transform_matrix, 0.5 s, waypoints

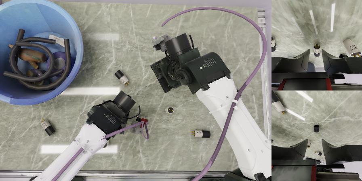R 405 -110 105, 19 12 -97, 52 -86 0, 56. L 279 124 31, 1 -1 -100, -97 22 -1, 48. Camera 307 29 701, 10 -3 -99, 2 -100 3
right matrix: 0.833 0.519 0.192 0.405 0.504 -0.855 0.120 -0.110 0.227 -0.003 -0.974 0.105; gripper: 0.056
left matrix: -0.223 -0.975 0.012 0.279 -0.975 0.223 -0.006 0.124 0.004 -0.013 -1.000 0.031; gripper: 0.048

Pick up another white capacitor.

right matrix: 0.833 0.519 0.193 0.406 0.504 -0.855 0.121 -0.110 0.228 -0.003 -0.974 0.105
left matrix: -0.232 -0.973 -0.007 0.275 -0.973 0.232 0.012 0.126 -0.010 0.009 -1.000 0.018
